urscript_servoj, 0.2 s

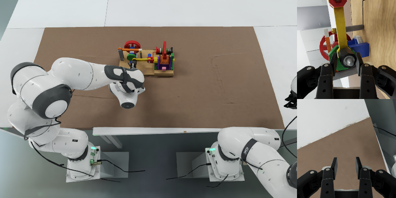R joints -3 -48 -47 -151 -36 110 90, 213 -716 143, 0 -2 -100, -91 41 -1, 38. L joints -11 5 -39 -144 127 125 -57, 508 113 95, 96 -3 -29, -28 10 -95, 36. Camera -179 1 1049, 42 2 -91, 0 -100 -2
servoj([-0.0551, -0.8383, -0.8249, -2.6306, -0.6254, 1.9131, 1.5740]) # right
rq_move(146) # right
servoj([-0.1956, 0.0914, -0.6843, -2.5170, 2.2109, 2.1839, -1.0004]) # left
rq_move(150) # left

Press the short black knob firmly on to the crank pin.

servoj([-0.1834, 0.0480, -0.6813, -2.5188, 2.2130, 2.2148, -1.2806]) # left
rq_move(151) # left
